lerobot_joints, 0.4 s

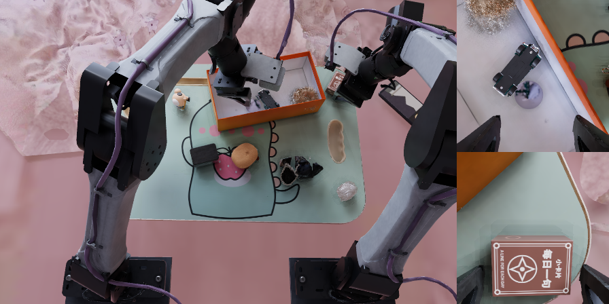R joints -12 125 88 -44 -18 -73, 441 -271 22, 21 26 -94, 88 -47 7, 73. L joints -26 134 117 -71 25 81, 387 -39 87, -14 -39 -91, -95 30 2, 54. Camera 48 4 714, 30 0 -95, 1 -100 0
{"right_j1.pos": -11.7, "right_j2.pos": 125.2, "right_j3.pos": 88.0, "right_j4.pos": -44.0, "right_j5.pos": -17.6, "right_j6.pos": -73.3, "right_grip.pos": 81, "left_j1.pos": -26.0, "left_j2.pos": 134.1, "left_j3.pos": 117.4, "left_j4.pos": -70.7, "left_j5.pos": 24.5, "left_j6.pos": 80.5, "left_grip.pos": 60}

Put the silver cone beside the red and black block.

{"right_j1.pos": -11.7, "right_j2.pos": 123.8, "right_j3.pos": 90.5, "right_j4.pos": -48.6, "right_j5.pos": -18.5, "right_j6.pos": -73.1, "right_grip.pos": 83, "left_j1.pos": -27.3, "left_j2.pos": 126.7, "left_j3.pos": 107.9, "left_j4.pos": -59.7, "left_j5.pos": 21.1, "left_j6.pos": 60.6, "left_grip.pos": 61}
